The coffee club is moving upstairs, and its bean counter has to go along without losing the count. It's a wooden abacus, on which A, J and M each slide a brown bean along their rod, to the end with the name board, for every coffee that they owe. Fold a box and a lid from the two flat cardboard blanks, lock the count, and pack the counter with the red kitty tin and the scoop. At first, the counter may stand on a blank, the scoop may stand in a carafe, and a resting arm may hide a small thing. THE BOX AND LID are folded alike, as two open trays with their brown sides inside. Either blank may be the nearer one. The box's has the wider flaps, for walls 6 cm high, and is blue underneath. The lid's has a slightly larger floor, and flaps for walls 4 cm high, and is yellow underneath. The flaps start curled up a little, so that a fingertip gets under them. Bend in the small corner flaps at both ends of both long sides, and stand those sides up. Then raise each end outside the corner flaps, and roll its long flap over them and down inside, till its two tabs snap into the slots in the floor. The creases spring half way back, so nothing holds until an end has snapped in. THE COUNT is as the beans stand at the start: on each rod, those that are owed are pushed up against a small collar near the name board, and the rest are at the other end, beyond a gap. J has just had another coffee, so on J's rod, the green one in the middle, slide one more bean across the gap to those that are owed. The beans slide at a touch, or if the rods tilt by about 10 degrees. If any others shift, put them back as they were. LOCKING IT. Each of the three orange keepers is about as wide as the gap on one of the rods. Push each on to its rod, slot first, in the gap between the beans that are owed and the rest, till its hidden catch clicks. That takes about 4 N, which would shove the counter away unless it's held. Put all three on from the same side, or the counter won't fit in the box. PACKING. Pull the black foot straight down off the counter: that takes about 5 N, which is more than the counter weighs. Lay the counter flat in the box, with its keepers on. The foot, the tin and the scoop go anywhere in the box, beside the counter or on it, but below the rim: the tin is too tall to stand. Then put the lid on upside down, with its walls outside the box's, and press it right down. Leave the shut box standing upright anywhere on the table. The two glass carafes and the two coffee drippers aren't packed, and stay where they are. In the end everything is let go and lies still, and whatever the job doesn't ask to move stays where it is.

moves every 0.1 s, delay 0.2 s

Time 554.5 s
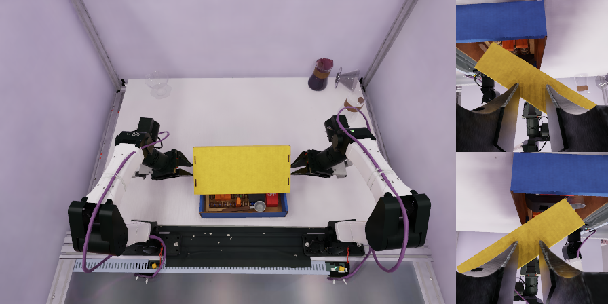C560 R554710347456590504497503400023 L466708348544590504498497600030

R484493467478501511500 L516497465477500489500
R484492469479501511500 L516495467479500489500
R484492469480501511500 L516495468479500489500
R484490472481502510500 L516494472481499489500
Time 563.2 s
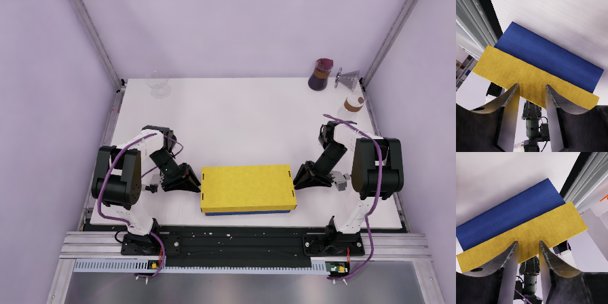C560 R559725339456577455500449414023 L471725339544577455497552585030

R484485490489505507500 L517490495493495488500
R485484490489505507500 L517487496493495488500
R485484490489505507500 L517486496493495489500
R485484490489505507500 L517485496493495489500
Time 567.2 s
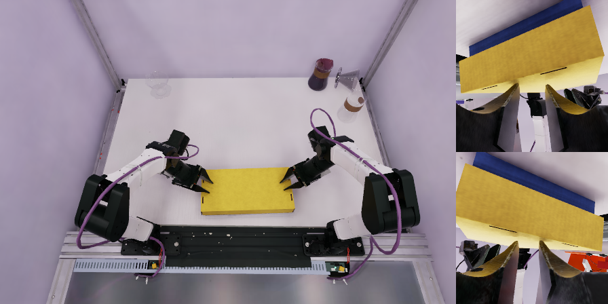C560 R549726342452588495541517411023 L481726341547588495540484590030

R511518492495501492500 L491521490495500508500
R512518492495500491500 L490521490495500508500
R512518492495500491500 L489521490495499509500
R512519492495500491500 L489521490495499509500
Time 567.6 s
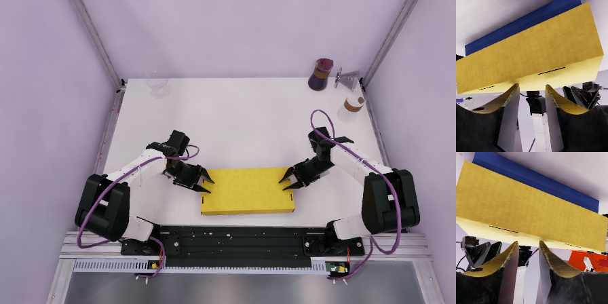C560 R549726342450586495541518410023 L482726341549587495540483590030

R512519491495500491500 L489521490495500509500
R512518492495500491500 L489521490495500509500
R512518492495500491500 L489521490495500509500
R512518492495500491500 L489521489495500509500
R512519492495500491500 L489521490495500509500
R512519492495500491500 L489521490495500509500
R512519492495500491500 L489521490495500510500
R514506492495500491500 L487508490495500510500
R516492492495500491500 L485495490495500510500
R518480492495500491500 L483482490495500510500
R518467493495500492500 L483469490495500509500
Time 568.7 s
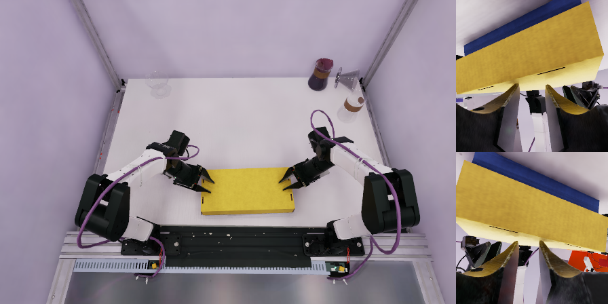C560 R549726342450586495541518410023 L482726342549587495540483590030

R524459497496500494517 L476462495496500507510
R532455500496500495517 L468461498496500506510
R543456504495499495535 L456463503495501506530
R549458506494498495524 L450465504494503506524
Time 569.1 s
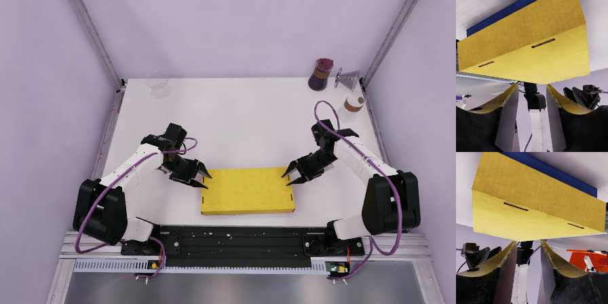C560 R553716346453588497540518410039 L478715345546589497538484591039

R552461506491496495539 L447465504492505505539
R552463504490495496524 L448467502491506505524
R537474494490494497516 L464479491490508504517
R521484483490494498500 L480490482491508503500
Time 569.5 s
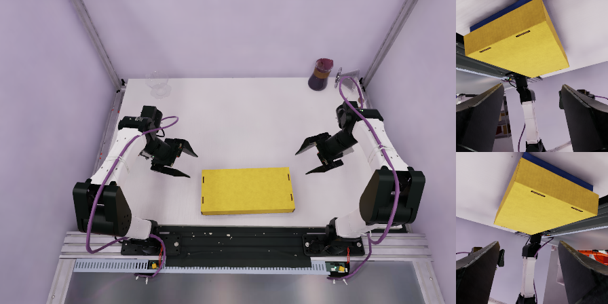C560 R567704357455589501537520409084 L463702355545589501534481592084

R507493475490494498500 L493499475490508503500
R503495477490495499500 L497501478491506503500
R503496482492497498500 L497501482492504503500
R503496484493497498500 L497502485493503503500
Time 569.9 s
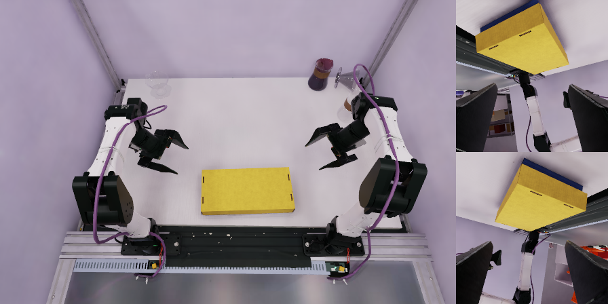C560 R572701357455589498539518410084 L459699354545589498538483591085

R504496485493498498500 L497502486493503503500
R504496485493498498500 L498502486493503503500
R504496485493498498500 L498502486493503503500
R504496486493498498500 L498502487493503503500
R504496486494498498500 L497502487493503503500
R504496486494498498500 L497502487493503503500
R504496486494498498500 L497502487493503503500
R504496486493498498500 L498502487493503503500
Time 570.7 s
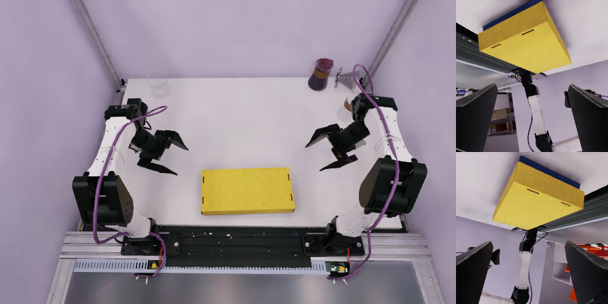C560 R572701356455589497540517410084 L459699353545589497538484591085

R504496486493499498500 L498502487493503503500
R504496486494499498500 L498501488494502503500
R504496487494499498500 L497500490495502502500
R504496487494499498500 L498500491495502502500
R504496487494499498500 L498500491496502502500
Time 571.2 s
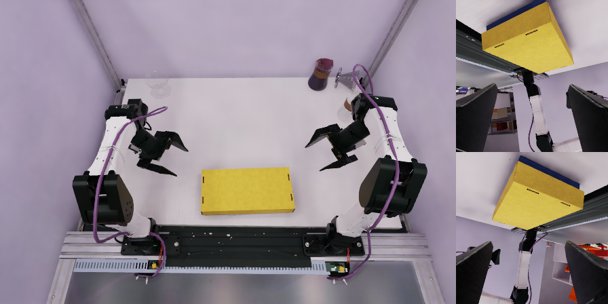C560 R572701356455589497540517410084 L458700353544590495539486591085

R504496487494499498500 L499500491496502502500
R504496487494499498500 L498500491496501502500
R503496488494499498500 L498500491496501502500
R502496490495499498500 L498500491496501502500
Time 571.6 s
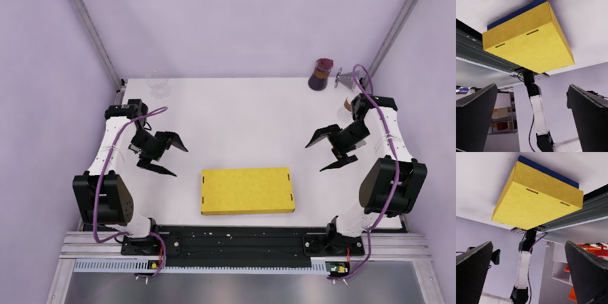C560 R572701355455589496540516410084 L458700352544590495539486591085

R501497493496499499500 L499500491496502502500
R501499495 L499500491496502502500
R501499496 L499500492496501502500
R501499496 L499499493497501502500
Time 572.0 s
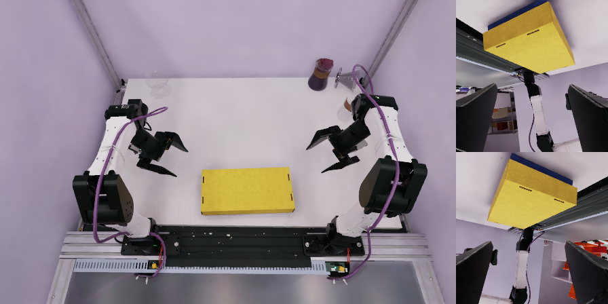C560 R573700353457590493541513410084 L458700352544590494539487591085

R501499497 L499499494497501502500
R500499497 L499499494497501501500
R500499497 L499499494497501501500
R500499497 L499499495497501501500
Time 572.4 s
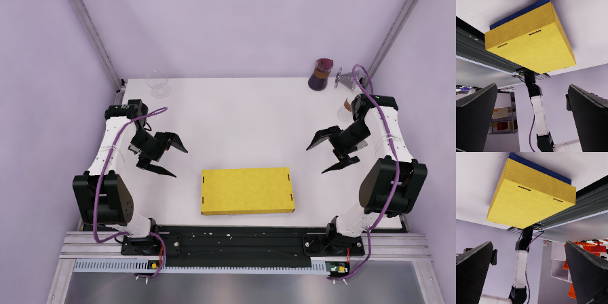C560 R573700353457590492541512410084 L458700351543590494539488591085

R501499497 L499499495497501501500
R501499497 L500499495
R501499498 L500499495
L499499495
L499499495
L499499495
L500499495
L500499495
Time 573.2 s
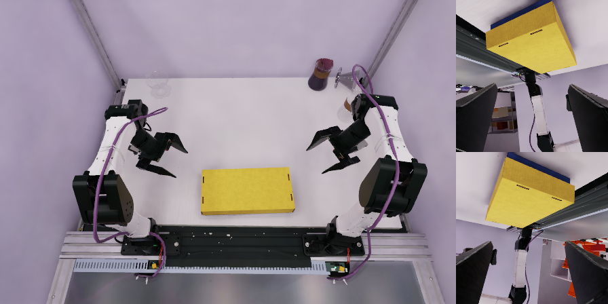C560 R573700353457590492542512410084 L458700351543590493540488591085

done
